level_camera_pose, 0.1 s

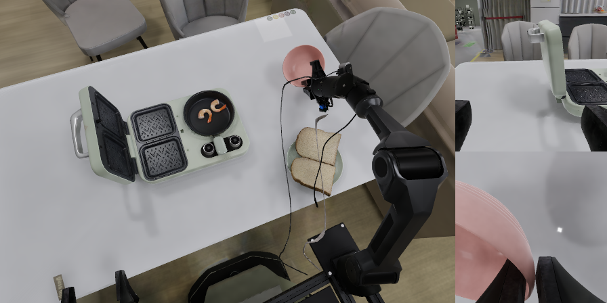R 272 692 507, -22 78 59, 32 63 -71, 6. L -260 587 -64, -31 6 95, 95 5 30, 83. Camera 784, 2 93 37, 100 -2 0
R568673377478578559532563429006 L435647234469506595595505530083

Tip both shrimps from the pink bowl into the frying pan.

R578678372468586540506543410000
